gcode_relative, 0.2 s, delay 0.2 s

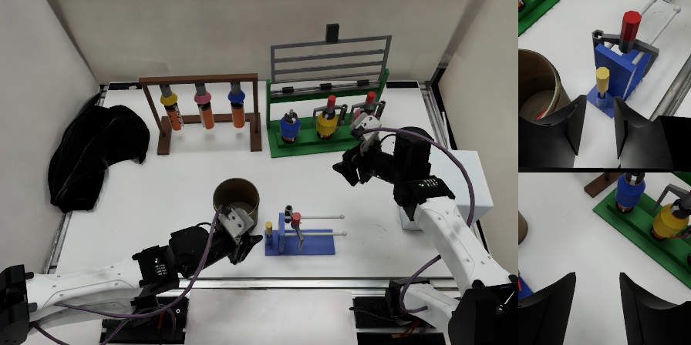R 317 -176 206, 65 66 -38, 73 -68 8, 46. L 154 39 149, 58 -78 -24, -80 -60 0, 32. Camera -178 14 954, 52 1 -85, 0 -100 -2

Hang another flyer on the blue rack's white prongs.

T1 G91 G1 X14.6 Y0.7 Z1.0 A0.6 B0.3 C-7.7 S45.6
T2 G91 G1 X-0.1 Y0.1 Z-0.4 A0.0 B0.0 C0.0 S31.8
